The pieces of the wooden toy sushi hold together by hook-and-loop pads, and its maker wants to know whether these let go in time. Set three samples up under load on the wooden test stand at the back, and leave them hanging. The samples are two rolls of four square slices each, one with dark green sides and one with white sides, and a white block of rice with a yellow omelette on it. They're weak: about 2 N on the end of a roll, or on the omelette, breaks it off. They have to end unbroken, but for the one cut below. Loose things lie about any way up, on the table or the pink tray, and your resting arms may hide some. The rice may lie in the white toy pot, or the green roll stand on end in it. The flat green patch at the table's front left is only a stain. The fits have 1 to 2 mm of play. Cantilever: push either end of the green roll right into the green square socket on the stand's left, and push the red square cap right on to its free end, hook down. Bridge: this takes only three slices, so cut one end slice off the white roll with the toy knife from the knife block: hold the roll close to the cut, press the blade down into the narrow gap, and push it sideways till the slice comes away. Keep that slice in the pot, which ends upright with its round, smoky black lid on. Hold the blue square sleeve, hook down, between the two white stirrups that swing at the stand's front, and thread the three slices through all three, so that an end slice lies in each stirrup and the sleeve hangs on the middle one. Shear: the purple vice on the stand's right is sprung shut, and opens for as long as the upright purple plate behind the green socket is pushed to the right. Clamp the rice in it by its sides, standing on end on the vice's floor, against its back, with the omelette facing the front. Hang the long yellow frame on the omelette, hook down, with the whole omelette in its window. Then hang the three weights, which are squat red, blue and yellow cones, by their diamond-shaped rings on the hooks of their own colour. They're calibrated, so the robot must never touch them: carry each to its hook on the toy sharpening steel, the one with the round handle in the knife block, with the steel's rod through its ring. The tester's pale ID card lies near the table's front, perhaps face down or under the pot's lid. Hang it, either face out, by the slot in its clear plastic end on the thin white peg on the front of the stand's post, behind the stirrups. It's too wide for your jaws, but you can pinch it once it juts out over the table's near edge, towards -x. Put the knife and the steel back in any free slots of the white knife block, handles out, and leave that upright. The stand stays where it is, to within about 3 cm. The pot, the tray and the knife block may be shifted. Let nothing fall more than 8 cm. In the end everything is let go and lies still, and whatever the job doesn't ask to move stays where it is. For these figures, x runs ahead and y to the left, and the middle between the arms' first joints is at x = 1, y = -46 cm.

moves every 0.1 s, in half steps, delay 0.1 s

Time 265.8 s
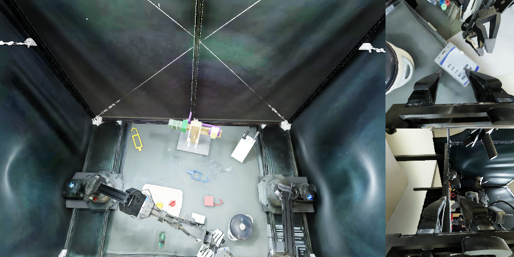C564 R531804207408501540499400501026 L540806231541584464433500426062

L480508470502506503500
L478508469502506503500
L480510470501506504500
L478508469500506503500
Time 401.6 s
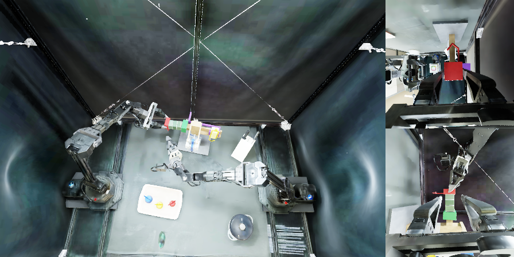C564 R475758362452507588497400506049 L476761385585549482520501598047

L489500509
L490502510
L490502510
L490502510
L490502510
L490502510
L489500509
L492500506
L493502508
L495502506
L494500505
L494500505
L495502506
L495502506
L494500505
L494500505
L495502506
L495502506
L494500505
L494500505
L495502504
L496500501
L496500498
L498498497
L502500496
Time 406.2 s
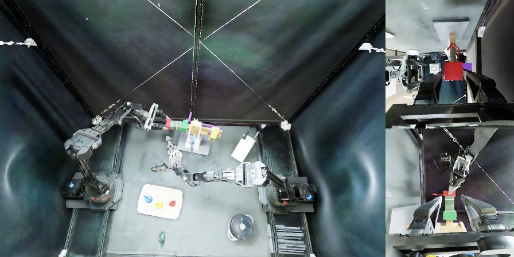C564 R475758362452507588497400506049 L478761383586549483519500598047

L516502508
L516502508
L513502507
L512504506
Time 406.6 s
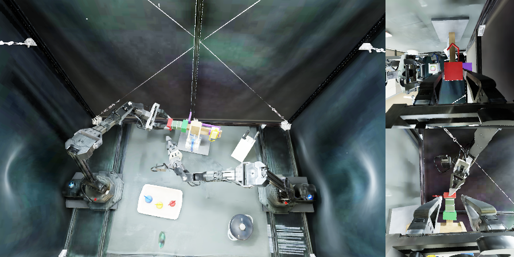C564 R475758362452507588497400506049 L479761384586549484519500598047

L509502506
L508502504
L510504503
L510504503
L510504503
L508502504
L510502503
L507502502
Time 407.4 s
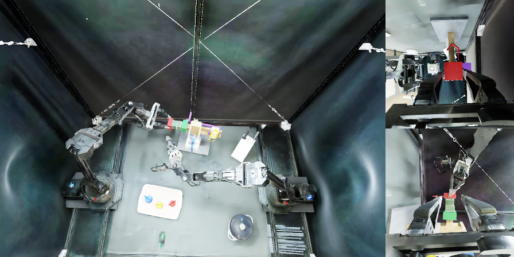C564 R475758362452507588497400506049 L480761384586549484518500598047

L506504501
L506502501
L506502501
L506502501
L506502501
L504502499
L505502496
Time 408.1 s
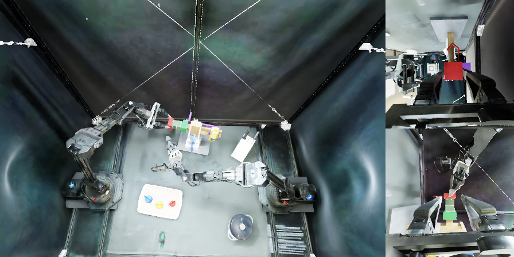C564 R475758362452507588497400506049 L480761385586549484518500598047

L505502496
L503502498
L503502498
L503502498
hold
L502502496
L502502496
L502502496500500500516
L502502496500500500516
L500502500500500500510
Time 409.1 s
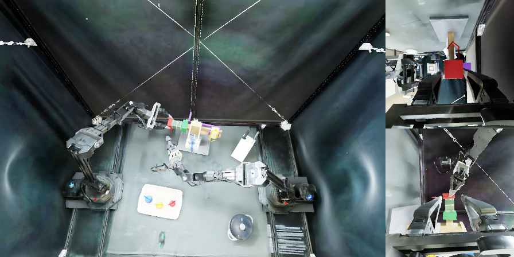C564 R475758362452507588497400506049 L481761384586549483519500598056

L493502508
L489502511
L489502511
R495478486500494500500 L474500515
R491454472498490501500 L458496517
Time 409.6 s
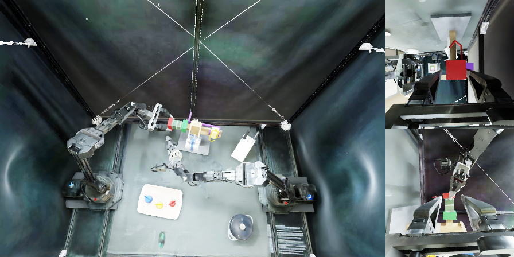C564 R475757361452507588497400506049 L482761383585549482521500598061

R490434460500484503500 L446492519500494500500
R490424454500480503500 L441490515500492500500
R491444459501482502500 L452492506503494500500
R500442464503478500500 L454492492503492500500
